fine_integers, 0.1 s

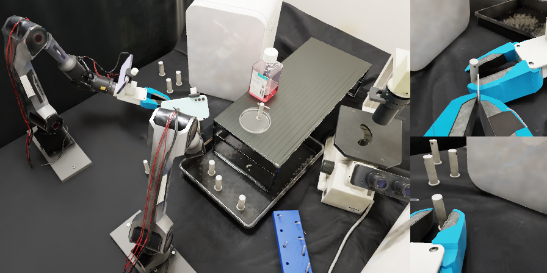R 428 77 21, 58 72 -38, 78 -63 0, 27. L 376 115 56, 66 -63 -42, -69 -72 0, 1. Camera -108 -562 904, 44 44 -79, 71 -71 0
42777,7682,2090,-20509,-9738,-13799,2683,37599,11476,5605,21900,-8709,13916,138

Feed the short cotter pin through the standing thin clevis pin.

42735,7626,1882,-20558,-9727,-13763,2760,37563,11447,5594,21891,-8732,13906,0
